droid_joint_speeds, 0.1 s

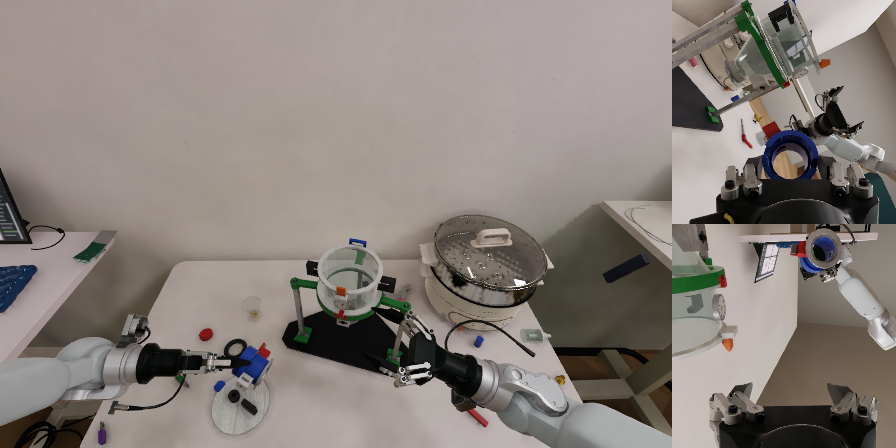R joints -38 28 -31 100 -108 -41 44, 391 -56 355, 24 90 36, -97 25 3, 85. L joints -7 -24 86 -81 -105 17 70, 392 175 231, 6 -99 -11, -42 -13 90, 59. Camera 100 -9 833, 76 2 -65, 2 -100 -1

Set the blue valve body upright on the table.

[-0.54, 0.82, 0.65, -0.33, -0.22, 0.01, 0.44, 0.04, 0.21, -0.19, -0.07, -0.10, -0.55, 0.05, 0.04, 0.80]
